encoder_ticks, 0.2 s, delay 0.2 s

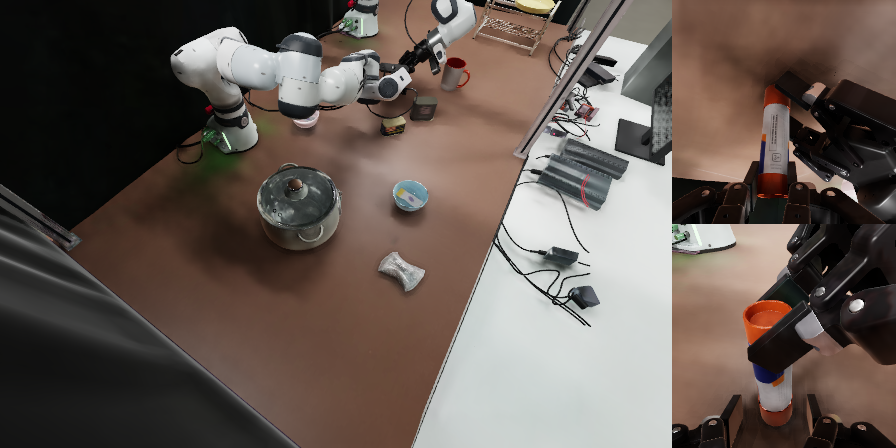R joints -9 79 60 -109 -13 170 -85, 378 80 18, -27 78 -56, 95 32 0, 57. L joints -38 36 5 -101 -46 103 -39, 378 88 97, -63 -38 -67, 52 -86 0, 26. Camera 836 -1125 857, -29 46 -84, 85 53 0
1941,2943,2728,807,1906,3979,1087,57,1620,2455,2105,904,1527,3220,1600,26

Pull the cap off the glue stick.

1940,2946,2730,808,1906,3978,1087,3,1620,2454,2105,903,1527,3220,1600,0
